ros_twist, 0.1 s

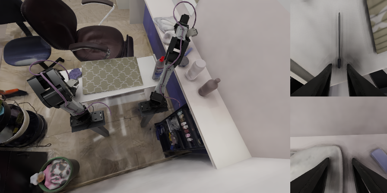R 427 -601 175, 18 -69 -70, -98 -6 -19, 48. L 193 319 18, 0 0 -100, -49 -87 0, 30. Camera -255 7 888, 35 -20 -91, -25 -96 12

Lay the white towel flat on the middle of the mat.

right_twist: {linear: {x: 0.002, y: -0.006, z: 0.011}, angular: {x: -0.02, y: -0.02, z: 0.01}}
right_gripper: {position: 0.049}
left_twist: {linear: {x: 0.000, y: 0.000, z: 0.000}, angular: {x: 0.00, y: 0.00, z: 0.00}}
left_gripper: {position: 0.031}
